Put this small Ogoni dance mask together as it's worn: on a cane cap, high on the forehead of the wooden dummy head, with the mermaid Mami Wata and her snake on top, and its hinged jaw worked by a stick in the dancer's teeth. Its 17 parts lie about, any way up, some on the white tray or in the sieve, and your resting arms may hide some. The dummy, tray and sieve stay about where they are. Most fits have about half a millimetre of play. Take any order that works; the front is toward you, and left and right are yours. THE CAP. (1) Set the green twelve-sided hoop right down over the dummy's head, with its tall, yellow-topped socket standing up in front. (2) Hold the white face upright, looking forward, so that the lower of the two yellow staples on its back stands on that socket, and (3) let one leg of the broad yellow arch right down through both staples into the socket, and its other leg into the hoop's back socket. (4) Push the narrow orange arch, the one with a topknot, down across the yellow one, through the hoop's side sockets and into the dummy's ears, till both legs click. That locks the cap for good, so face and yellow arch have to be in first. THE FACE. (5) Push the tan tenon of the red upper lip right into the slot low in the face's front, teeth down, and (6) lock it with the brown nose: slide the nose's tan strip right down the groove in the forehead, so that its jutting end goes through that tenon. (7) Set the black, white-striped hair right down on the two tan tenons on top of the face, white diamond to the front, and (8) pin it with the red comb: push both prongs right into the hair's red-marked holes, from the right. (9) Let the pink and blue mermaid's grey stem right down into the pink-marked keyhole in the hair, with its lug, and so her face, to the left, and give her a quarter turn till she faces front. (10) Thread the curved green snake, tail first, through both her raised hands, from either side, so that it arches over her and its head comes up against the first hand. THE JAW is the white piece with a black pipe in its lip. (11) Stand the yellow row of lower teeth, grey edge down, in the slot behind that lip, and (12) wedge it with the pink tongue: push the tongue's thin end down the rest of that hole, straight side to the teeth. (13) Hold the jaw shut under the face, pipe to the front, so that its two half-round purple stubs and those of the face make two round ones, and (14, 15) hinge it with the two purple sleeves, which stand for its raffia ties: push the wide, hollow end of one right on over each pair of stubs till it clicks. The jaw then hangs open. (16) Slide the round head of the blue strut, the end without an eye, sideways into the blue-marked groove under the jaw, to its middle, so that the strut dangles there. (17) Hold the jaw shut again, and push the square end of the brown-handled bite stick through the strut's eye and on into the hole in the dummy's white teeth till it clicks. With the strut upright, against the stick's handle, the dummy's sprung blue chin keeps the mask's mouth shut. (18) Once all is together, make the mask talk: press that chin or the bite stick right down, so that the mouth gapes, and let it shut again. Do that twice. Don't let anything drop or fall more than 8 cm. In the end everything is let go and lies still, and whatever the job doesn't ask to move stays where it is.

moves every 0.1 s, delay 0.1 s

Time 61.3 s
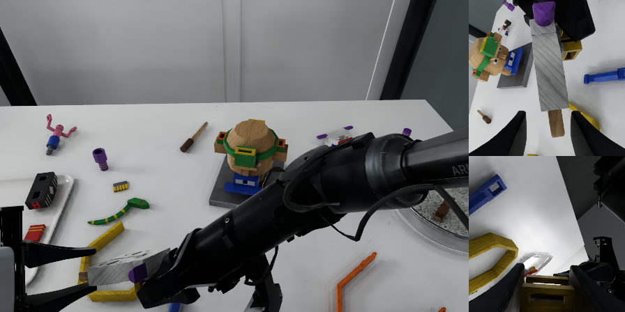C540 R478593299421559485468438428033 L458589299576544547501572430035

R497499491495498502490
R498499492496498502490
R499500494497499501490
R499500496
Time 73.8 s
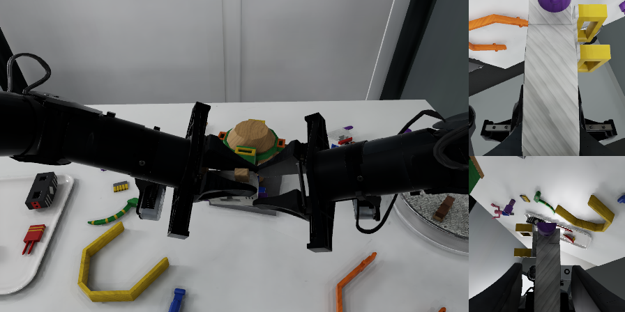C540 R508573325420550533487539409037 L506569320589544511510458590020

R491505503
R492504504
R492503504
R494501503
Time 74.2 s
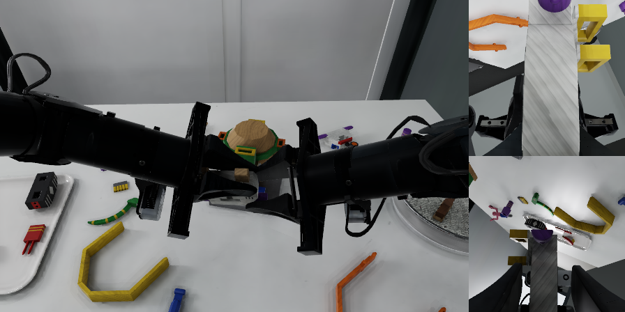C540 R506575325421551533487538409037 L506569320589544511510458590020

R495500503
R497499503
R497499502
R497498502
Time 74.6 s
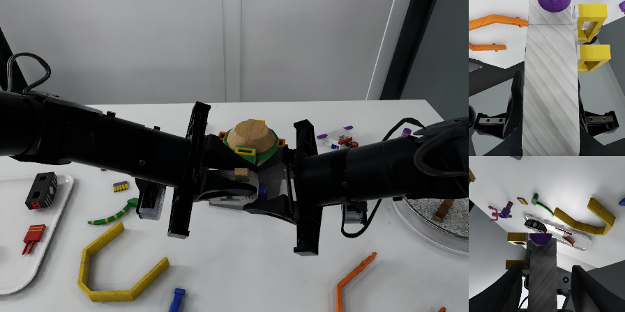C540 R506575325421551533486538409037 L506569320589544511510458590020

R497498502
R498499502
hold
R499500500501500500464
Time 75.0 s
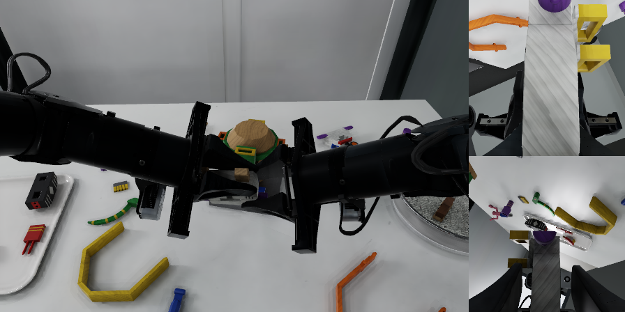C540 R505575326420551533487539409037 L506569320589544511510458590020

R499500500501500500464
R500500500501500501479
R500500499500500501481
R500500498499500500481
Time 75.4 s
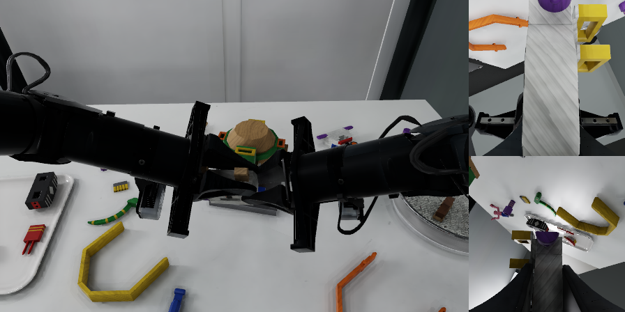C540 R505574326420550534487540409020 L506569321589544511510458590020

R500501498499500500481
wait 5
L500501501500500500517
L499501501500500501517
L493494498500500500513
